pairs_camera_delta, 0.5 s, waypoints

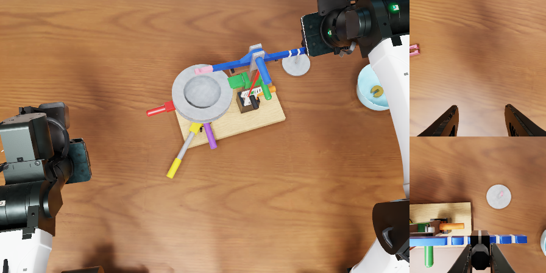R 197 -184 726, -13 -16 98, 96 -26 8, 12. L -245 25 732, -7 -26 96, 99 -12 4, 35. Camera 898, 0 -33 -94

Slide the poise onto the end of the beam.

R: position x=+1 y=+1 z=+5 rotation rx=+0.1 ry=+0.1 rz=+0.4 grip=-12 | L: position x=+0 y=+0 z=+0 grip=+1
